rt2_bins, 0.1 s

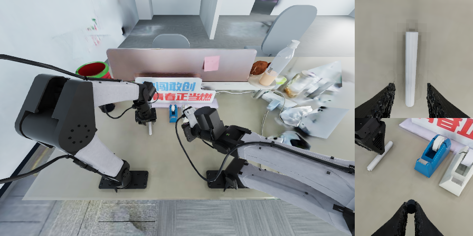R 216 -33 106, 57 51 -64, 61 -79 -9, 11. L 277 158 42, 5 2 -100, 21 -98 -1, 41. Camera -61 2 567, 58 0 -81, 0 -100 0

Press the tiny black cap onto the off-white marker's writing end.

0 128 128 128 128 128 128 255 127 128 126 128 128 128 140
